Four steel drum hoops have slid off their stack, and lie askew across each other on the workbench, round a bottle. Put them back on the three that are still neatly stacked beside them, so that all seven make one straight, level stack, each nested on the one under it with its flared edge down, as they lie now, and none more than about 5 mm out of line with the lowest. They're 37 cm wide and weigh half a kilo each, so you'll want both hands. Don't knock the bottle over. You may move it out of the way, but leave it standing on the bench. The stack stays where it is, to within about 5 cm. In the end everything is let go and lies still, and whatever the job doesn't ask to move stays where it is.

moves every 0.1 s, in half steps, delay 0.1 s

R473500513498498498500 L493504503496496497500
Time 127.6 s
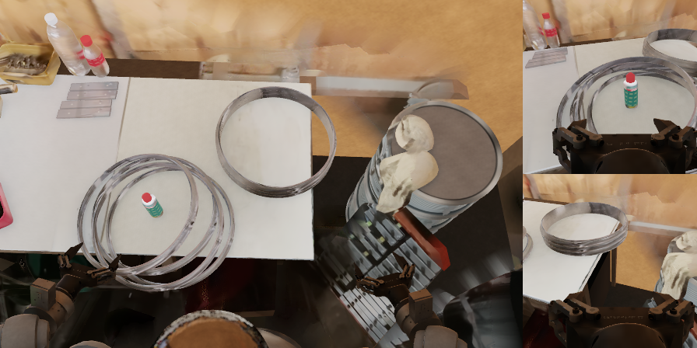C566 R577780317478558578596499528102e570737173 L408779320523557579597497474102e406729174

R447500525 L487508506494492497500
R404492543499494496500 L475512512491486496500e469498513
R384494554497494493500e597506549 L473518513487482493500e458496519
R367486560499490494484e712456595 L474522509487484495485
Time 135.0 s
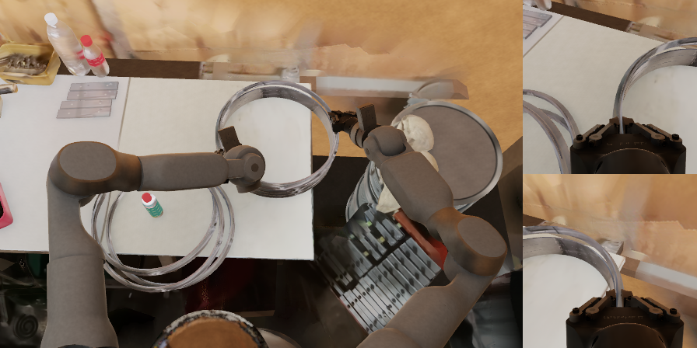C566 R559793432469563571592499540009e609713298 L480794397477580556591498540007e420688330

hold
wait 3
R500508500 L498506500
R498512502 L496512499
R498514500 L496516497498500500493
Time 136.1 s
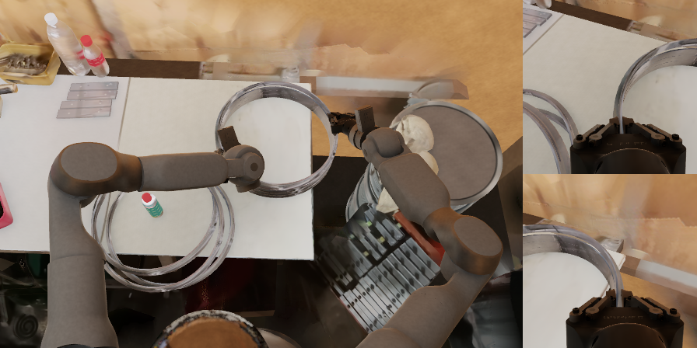C566 R559796432469563571592499540009e608714299 L479796398477580556591497541007e420689330

R500510500 L499514496e498518500
R498508498 L499512494
L499508496
R500502500498500500519 L499508496498500502521
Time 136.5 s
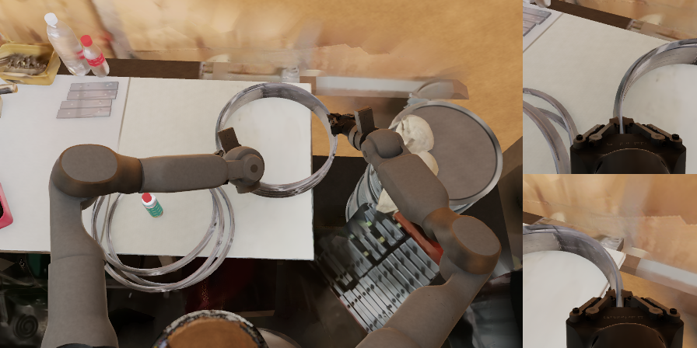C566 R559797432469563571592499540009e607715299 L479797398477580556591498541007e420691330

R500502500498500500519 L499506496498500502521
R498500500500500500515 L501506494498502500517
R491502496 L507506493498502500505
R493502497 L505504495
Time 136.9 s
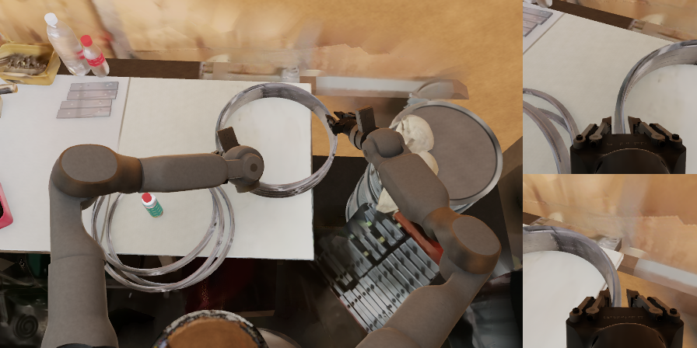C566 R560797433470563572592499540027e607715299 L479797398477580556591498541026e420691330

R496504497 L505504497
R496504497
hold
hold
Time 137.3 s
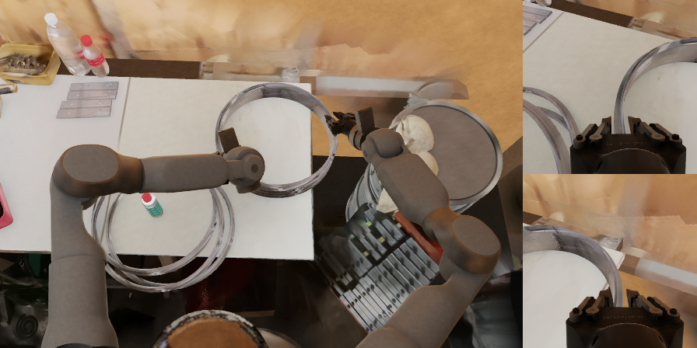C566 R559797432470563571592499540027e607715299 L479798397477580555591499541027e420691330

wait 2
R496476497 L498476498
R494450497 L496454497
R484444489 L482448488
R470456476 L470458474502502498500
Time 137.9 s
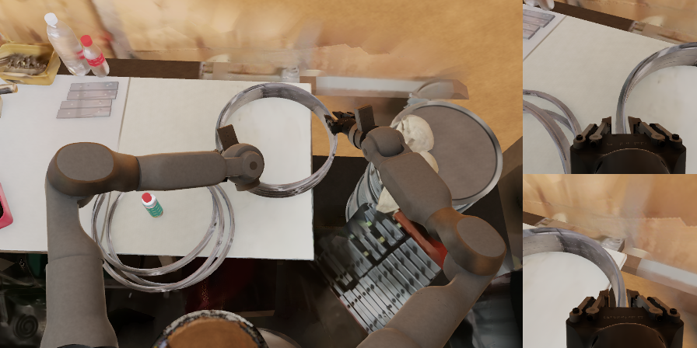C566 R558793431470564571592499540027e609713298 L478792397476580555591499541027e417688329

R437480445 L443468449
R416488429502502500500 L422470428500504498500
R398496414 L412474418
R393496409500498500500 L414472415498506498500
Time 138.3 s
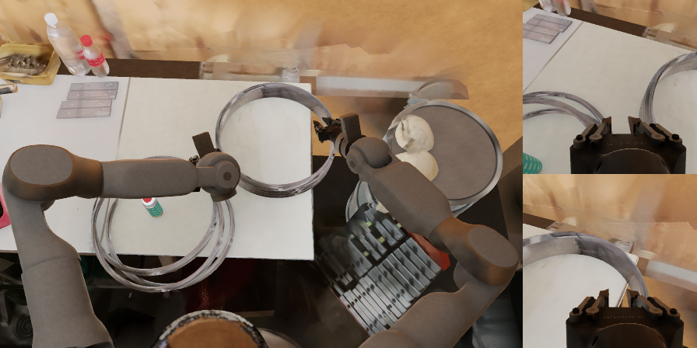C566 R546789420472563572593498538027e613713293 L463786387477580556591497540027e402681323

R399494412e502534480 L414474415
R397494411502500500500e495540485 L414474415
R399494412 L415484413498504498500
R391494410500498502500 L412492414
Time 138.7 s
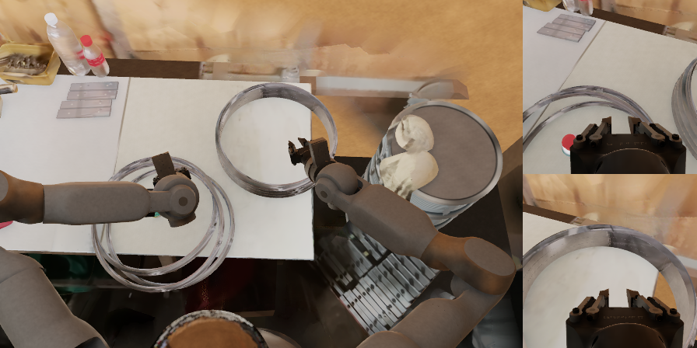C566 R528789402474563573593496536027e613719290 L444780371479580556592497539027e380676308

R394494413500500500500 L412500414498504498500
R394496413 L414498417
R393500409502500502500e458558508 L414502415499504496500
R399500410e450564507 L418506417
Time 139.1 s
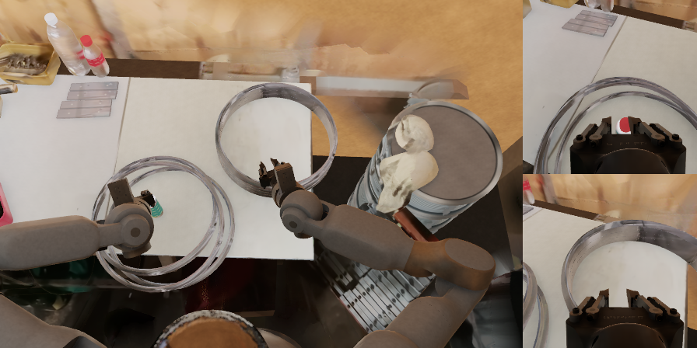C566 R508789385476563574594495535027e607726293 L424780354481580557593496536027e361678283

R401500412500500502500 L417528419
R407498421 L423544424501502496500
R409504422500500500500 L422556426
R413508423 L422560426
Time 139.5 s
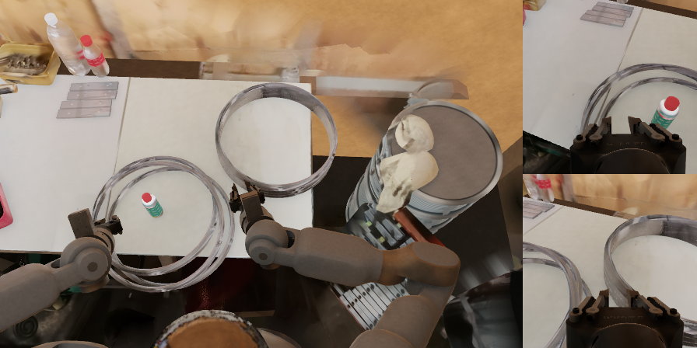C566 R489789369478563575594495533027e595738295 L406786339484580558594494533027e351690245

R426508437e436558492 L435548443
R446506453e448550484 L447536457498500500500e524518405
R476504477 L473514483e516512448
R493500495 L487504495
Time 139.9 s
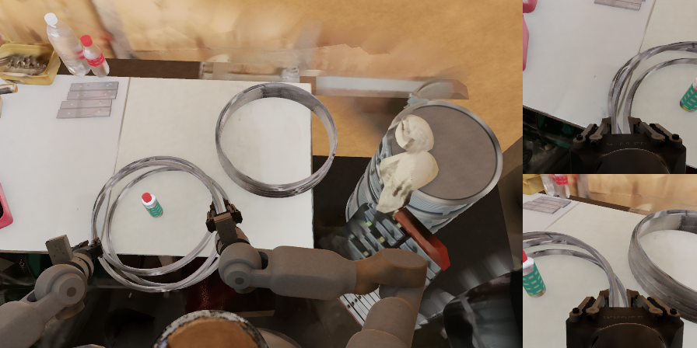C566 R476791357477563574594495534027e584747294 L395795328486581557594494533027e354697220

R503498505 L499496504
R503498505 L499498504
R503498505 L500498502
R501498504
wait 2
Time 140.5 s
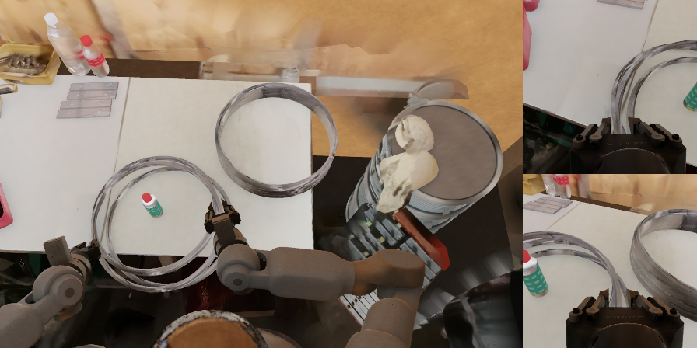C566 R476791357477563574594495533027e583748294 L394795328485581557594494533027e354698219

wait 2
R500518502502502498500 L499518504
R500536502 L499538506500498498500
R498552498 L497546504
R500548500 L495544503
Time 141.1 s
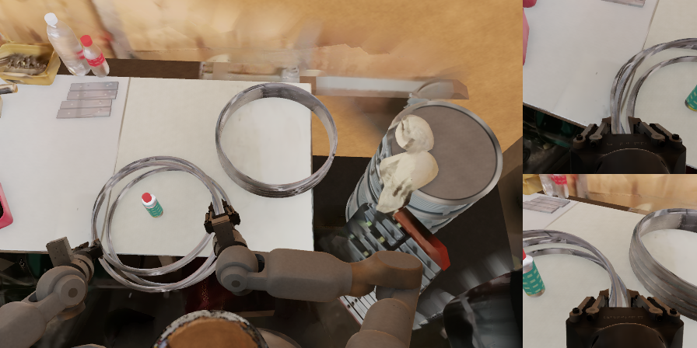C566 R476795358478562576594494532027e582749293 L394800329486581558594493534027e353697222

R502530500498500500473e499516482 L496526501500500502473
R501512496498498500473e501514484 L496510499500500502473
R500502498500500500484 L500502500500502500483
R502500500500500500493 L498500502500500500492
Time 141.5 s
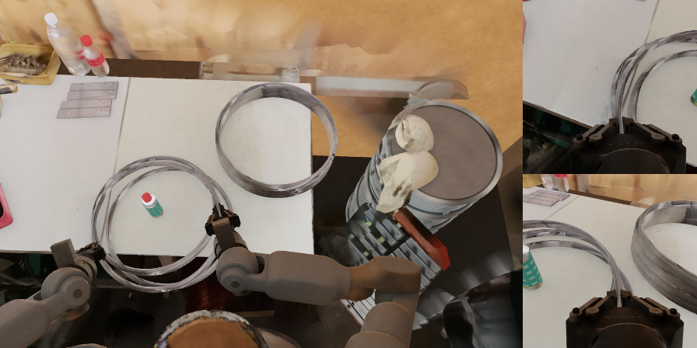C566 R476799358478562575594494533007e582751291 L394804329485580558594493534008e352696227

R502500500500500500493 L498500502500500500492
R502500500500500500493 L498500500500500500492
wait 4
R502472500 L500472502
R504444503 L500444502
R520428524500502502493 L520430522500500500492
